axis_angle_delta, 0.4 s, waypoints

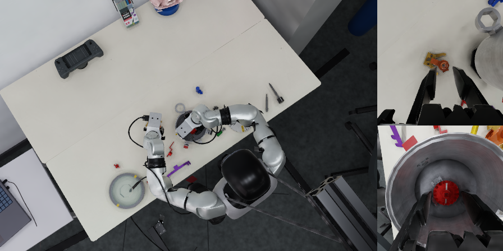R 298 12 55, -2 27 -96, 99 12 2, 56. L 374 132 67, 36 -33 -87, -66 -75 1, 30. Camera 76 163 1440, 17 -10 -98, -56 -83 -1

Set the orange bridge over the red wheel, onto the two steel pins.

right position: 0.0 0.0 0.0; rotation: -0.22 0.90 0.38 0.1; gripper: 5.5
left position: 0.7 -0.4 -1.8; rotation: 0.76 0.03 0.65 0.3; gripper: 2.9
